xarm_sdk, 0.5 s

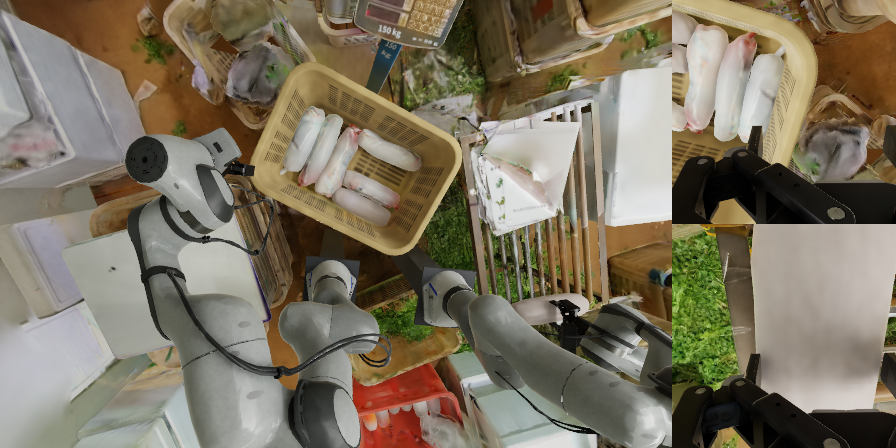R -58 -634 68, -1 7 -100, 98 21 1, 87. L 382 519 287, 0 -1 -100, 11 99 -1, 87. Camera 391 242 1051, -18 -2 -98, 9 -100 0
right.set_servo_cartesian([-58.0, -633.9, 67.9, 179.6, -4.2, 102.2])
right.set_gripper_position(847)
left.set_servo_cartesian([382.0, 518.9, 286.9, -179.7, -0.1, 173.7])
left.set_gripper_position(847)

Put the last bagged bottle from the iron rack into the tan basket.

right.set_servo_cartesian([-56.6, -634.5, 54.0, 179.3, -4.1, 102.6])
right.set_gripper_position(433)
left.set_servo_cartesian([382.0, 518.9, 286.9, -179.7, -0.2, 173.8])
left.set_gripper_position(850)
